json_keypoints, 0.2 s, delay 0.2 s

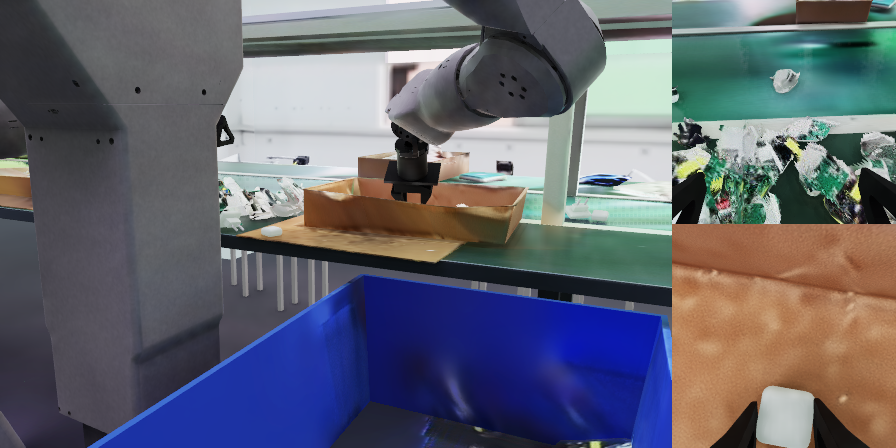R 571 -160 29, 49 16 -86, 27 -96 -2, 31. L 450 264 161, 94 5 -34, 4 -100 -3, 89. Camera -496 -616 231, 84 50 -20, 51 -86 0
{"right": {"points": [511.8, -178.8, 132.1, 563.6, -135.4, 29.7, 577.5, -184.5, 28.6]}, "left": {"points": [337.3, 258.4, 201.8, 452.3, 209.8, 159.6, 447.6, 318.7, 162.4]}}

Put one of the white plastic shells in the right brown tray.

{"right": {"points": [515.0, -183.2, 131.9, 571.5, -147.8, 30.4, 581.5, -184.4, 30.3]}, "left": {"points": [338.2, 260.1, 203.8, 453.3, 211.6, 161.6, 448.6, 320.4, 164.5]}}
